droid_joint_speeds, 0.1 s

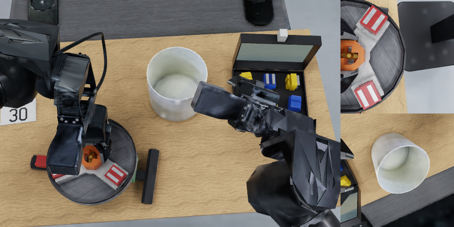R joints 0 -20 26 -122 59 48 57, 450 -159 179, 62 20 -76, 76 -39 52, 41. L joints -66 29 -90 -70 -18 -54 -79, 363 127 132, -31 4 -95, 12 99 0, 44. Camera 121 -14 895, 39 -3 -92, -7 -100 0

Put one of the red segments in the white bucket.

[0.21, 0.26, 0.07, -0.20, -0.03, 0.19, -0.06, 0.62, 0.00, 0.00, 0.00, 0.00, 0.00, 0.00, 0.00, 1.00]
